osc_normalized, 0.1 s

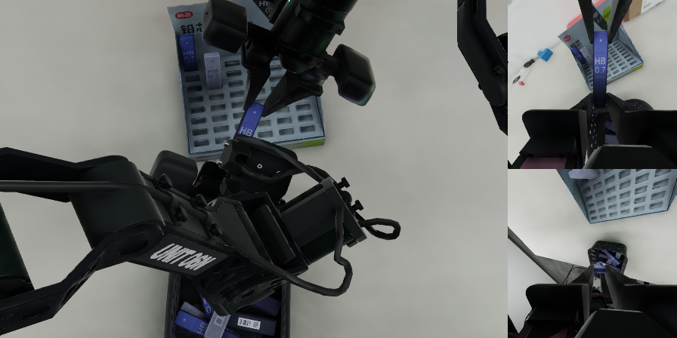R 351 -31 177, -36 44 -83, -17 -90 -40, 18. L 286 2 131, 75 12 -65, -20 -90 -39, 17. Camera -13 -13 838, 40 -2 -92, -2 -100 1

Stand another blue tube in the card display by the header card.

[-0.004, 0.003, -0.001, 0.000, 0.000, 0.000, 1.00, 0.000, 0.000, 0.000, 0.000, 0.000, 0.000, 0.18]
